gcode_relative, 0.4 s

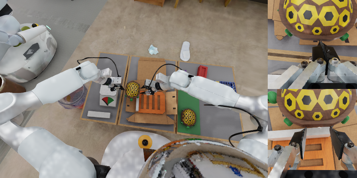R 434 67 368, -1 64 -77, 100 0 -1, 37. L 422 188 374, 4 -55 -83, -100 -8 0, 0. Camera 129 67 1183, 36 6 -93, 14 -99 -1

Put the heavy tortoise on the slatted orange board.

T1 G91 G1 X-7.6 Y-51.9 Z-15.2 A-2.0 B-0.1 C0.8 S36.2
T2 G91 G1 X-9.2 Y-52.1 Z-14.8 A-0.9 B0.0 C0.7 S0.0
